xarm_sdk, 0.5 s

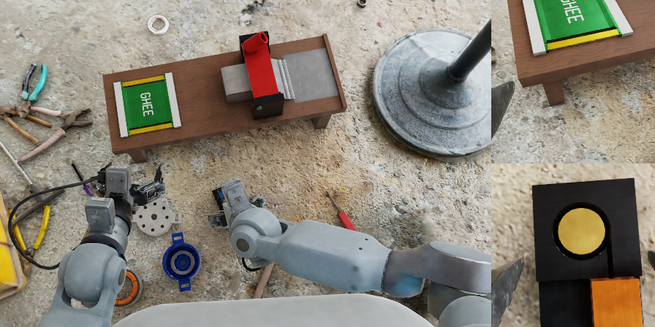R 359 25 19, 38 14 -91, 34 -94 0, 92. L 414 221 221, 80 -9 -60, -12 -99 0, 101. Camera 104 7 1197, 29 -2 -96, -5 -100 0
right.set_servo_cartesian([359.4, 24.7, 18.6, -179.8, -24.1, 20.1])
right.set_gripper_position(773)
left.set_servo_cartesian([414.4, 220.7, 220.6, 179.7, -53.5, -6.4])
left.set_gripper_position(850)

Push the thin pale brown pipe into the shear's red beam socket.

right.set_servo_cartesian([360.7, 24.4, 18.6, -180.1, -24.3, 20.4])
right.set_gripper_position(341)
